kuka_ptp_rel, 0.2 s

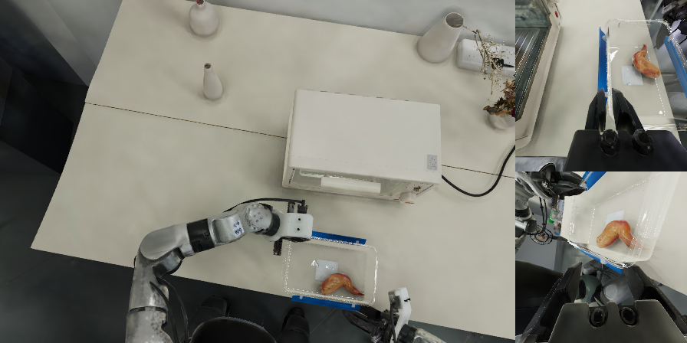R joints 24 -94 7 2 96 26 63, 147 -220 51, 27 83 -49, 25 -55 -79, 56. L joints -79 30 -62 9 -48 38 -31, 283 -96 61, 2 -76 -65, -100 -5 3, 7. Camera 157 -8 928, 28 6 -96, 20 -98 0

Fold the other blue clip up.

R: PTP_REL {A1 10.29, A2 -2.77, A3 -5.86, A4 -1.58, A5 2.28, A6 -4.21, A7 1.07}
R: GRIP(55.0)
L: GRIP(0.0)
